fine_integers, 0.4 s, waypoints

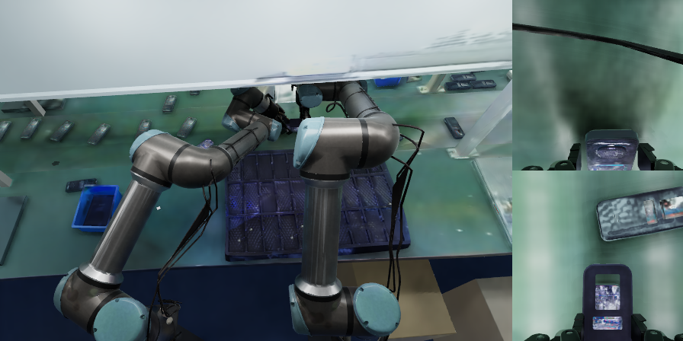R 769 -254 42, 0 -4 -100, -100 3 0, 46. L 770 -196 8, -2 -65 -76, 100 -3 0, 56. Camera -120 -21 1028, 55 -2 -83, -6 -100 -2
76928,-25368,4185,21657,-22360,488,4637,77047,-19600,772,18395,17884,-6807,5551

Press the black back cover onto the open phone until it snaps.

77043,-24195,3378,21471,-22167,815,631,77166,-19061,864,17838,17421,-7393,5554
